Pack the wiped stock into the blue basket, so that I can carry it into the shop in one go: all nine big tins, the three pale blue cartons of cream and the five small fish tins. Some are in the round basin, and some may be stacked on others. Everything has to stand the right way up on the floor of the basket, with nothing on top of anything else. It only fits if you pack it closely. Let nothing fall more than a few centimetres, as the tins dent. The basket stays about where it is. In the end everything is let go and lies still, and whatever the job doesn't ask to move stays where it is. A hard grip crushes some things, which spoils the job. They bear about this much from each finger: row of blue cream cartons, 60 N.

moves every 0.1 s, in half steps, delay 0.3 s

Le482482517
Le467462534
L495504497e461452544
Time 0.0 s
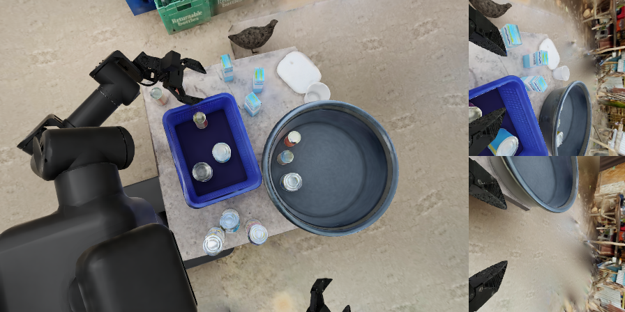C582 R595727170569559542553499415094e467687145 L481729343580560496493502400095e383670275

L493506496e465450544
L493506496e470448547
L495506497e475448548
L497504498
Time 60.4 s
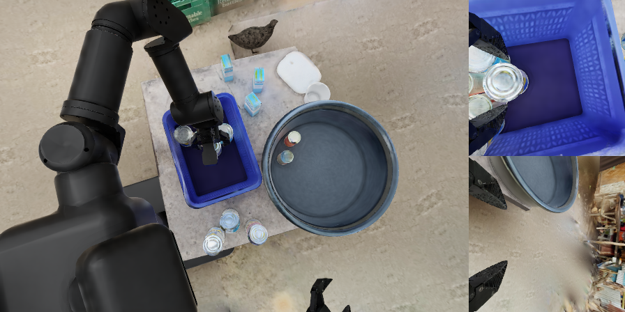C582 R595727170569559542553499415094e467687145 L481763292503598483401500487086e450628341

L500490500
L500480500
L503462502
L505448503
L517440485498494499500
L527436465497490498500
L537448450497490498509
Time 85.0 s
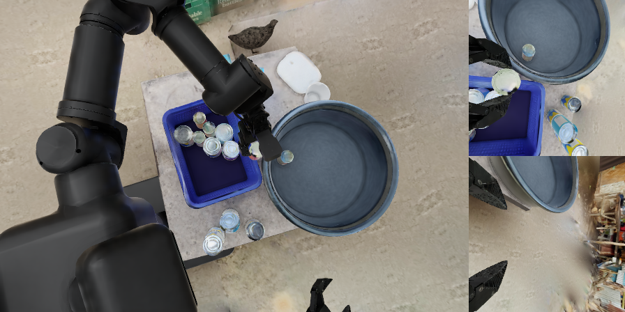C582 R595727170569559542553499415094e467687145 L520714281514594468408500461050e450617342

L433520479499510502490
L432524476499510502490
L457516485499506502490
L464520486499506502490
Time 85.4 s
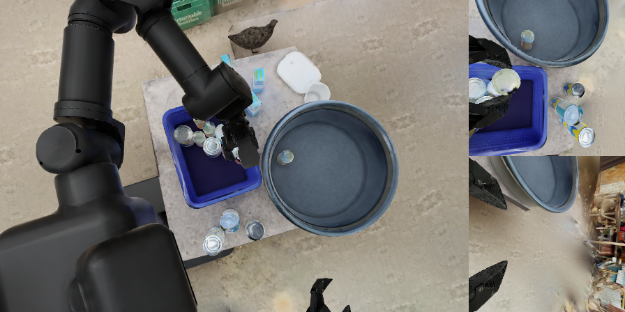C582 R595727170569559542553499415094e467687145 L508716277512594468406501467050e443618343

L467524489500506500490
L457526485498506503490
L475516491
L484518495499502502490
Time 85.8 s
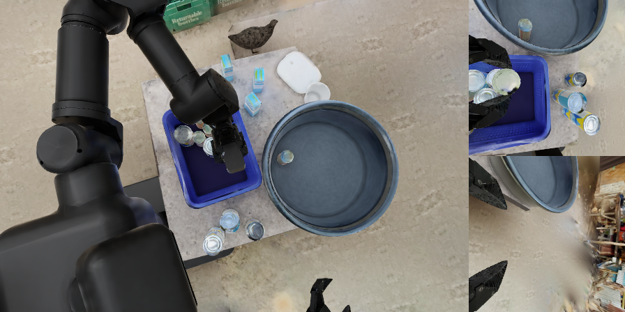C582 R595727170569559542553499415094e467687145 L500720275510594467404501472050e439619343

L489520495500504500490
L486522496
L489518495
L490514496499504502490
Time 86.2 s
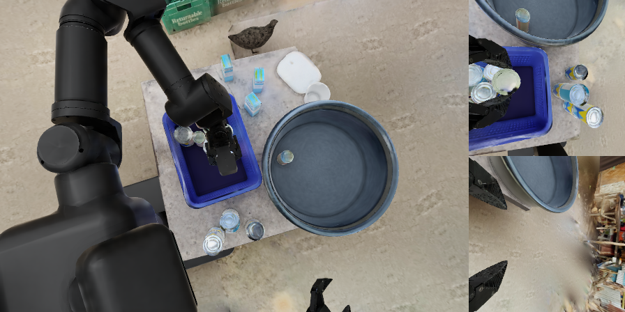C582 R595727170569559542553499415094e467687145 L496723273509594466403500475050e437621343

L493514496
L492514497
L492514495
L493512496502502501490
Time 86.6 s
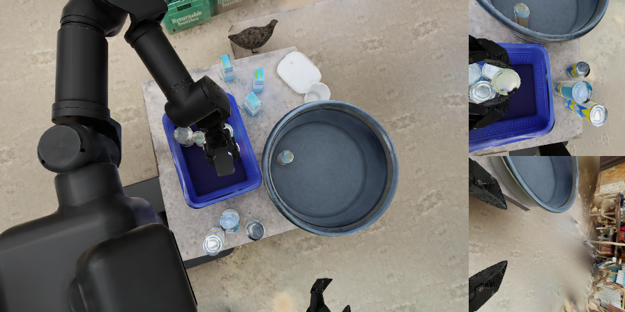C582 R595727170569559542553499415094e467687145 L494726273508594466403500476050e437622343

L495506497
L497504501
L497502501
hold
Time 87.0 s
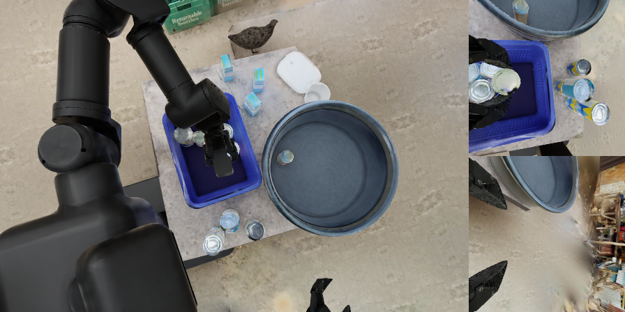C582 R595727170569559542553499415094e467687145 L493728272508594466403500477050e438622343

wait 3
L498530496
L499558494
L495572497
L494572498
L496572502
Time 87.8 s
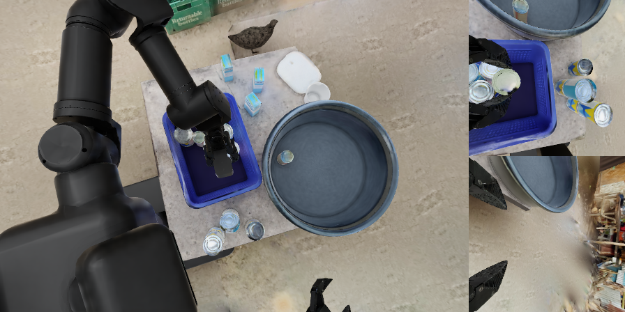C582 R595727170569559542553499415094e467687145 L494732272508594467403500477050e440624343

L498566503
L498544503
L498536503
L501534503
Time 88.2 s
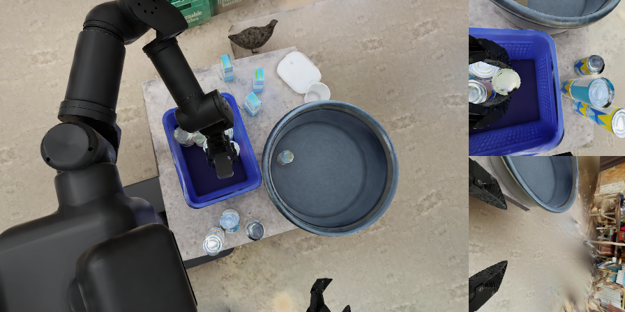C582 R595727170569559542553499415094e467687145 L493744272508594466403500477050e446628341

L500532504
L500520500
L500516500
L501516498
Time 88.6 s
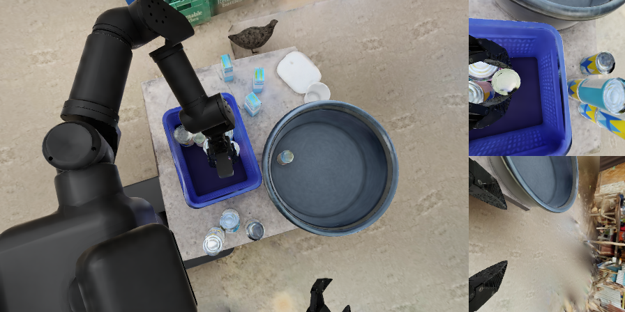C582 R595727170569559542553499415094e467687145 L493753273507594467403500477050e449632340

L501516498
L501514498
L501510498
L500510500
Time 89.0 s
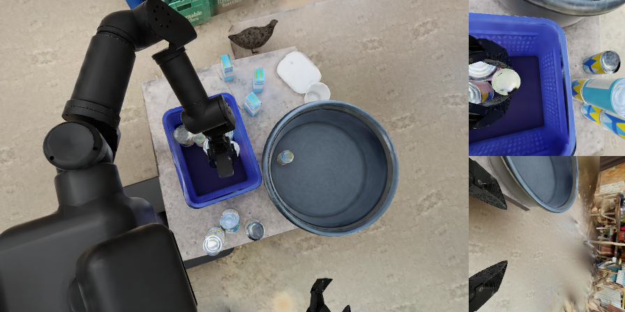C582 R595727170569559542553499415094e467687145 L493757273507594467403500477050e451633339

L501510498
L501508498
L501506498498500499515
L501504498498500499515
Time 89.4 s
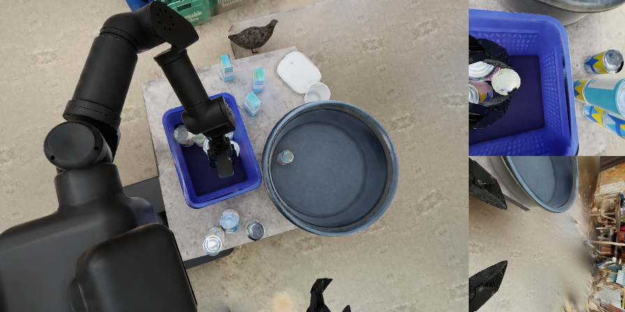C582 R595727170569559542553499415094e467687145 L493759273507594467403499477050e452635339

L500502500500500500513
L500502500500500500507
hold
hold
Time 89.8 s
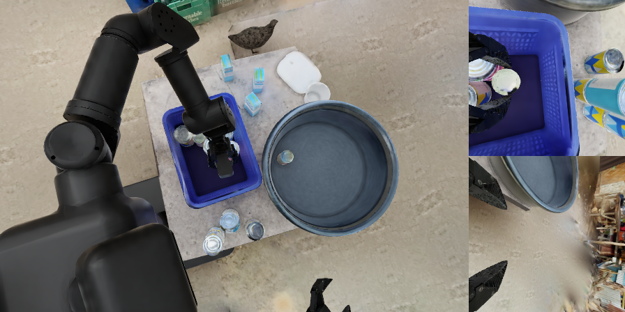C582 R595727170569559542553499415094e467687145 L493760273507594466403500478059e452635338

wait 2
L500490500
L500480500
L502460504
L504446505
